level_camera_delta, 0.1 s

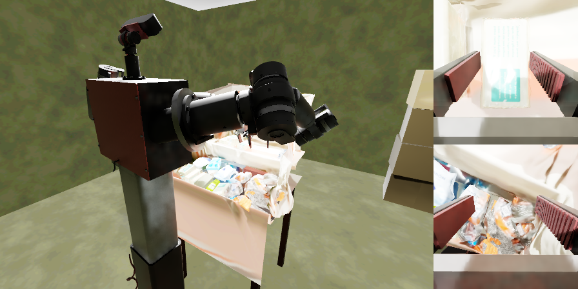R 220 384 1018, 17 96 22, 96 -11 -27, 79. L 191 469 1314, 29 89 36, 75 2 -66, 65. Camera 506, 0 34 94, 100 0 0

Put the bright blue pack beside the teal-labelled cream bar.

R500500500500500500501 L499495499500500500501
